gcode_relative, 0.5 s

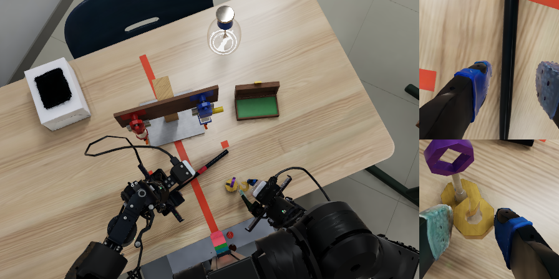R 160 -116 50, 75 38 -54, 46 -89 2, 25. L 225 54 55, 9 -33 -94, -97 -26 0, 29. Camera 76 21 1105, 21 -9 -97, -39 -92 0

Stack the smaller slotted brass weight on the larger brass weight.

T1 G91 G1 X-3.4 Y9.4 Z-6.0 A0.0 B0.0 C0.0 S10.2
T2 G91 G1 X0.0 Y0.0 Z0.0 A0.0 B0.0 C0.0 S30.2
